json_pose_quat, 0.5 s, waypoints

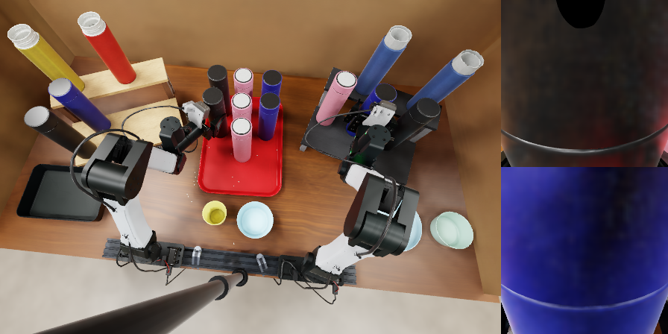R 493 -394 209, 95 -30 -8, -30 -95 -1, 92. L 467 105 146, 82 -57 -8, -57 -82 1, 64. Camera 16 -48 866, 34 2 -94, 10 -99 2
{"right": {"position": [0.493, -0.394, 0.209], "rotation": [0.100, 0.727, -0.113, 0.670], "gripper": 0.092}, "left": {"position": [0.467, 0.105, 0.146], "rotation": [0.204, 0.703, -0.217, 0.645], "gripper": 0.064}}

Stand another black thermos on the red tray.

{"right": {"position": [0.494, -0.393, 0.209], "rotation": [0.098, 0.727, -0.111, 0.670], "gripper": 0.052}, "left": {"gripper": 0.093}}
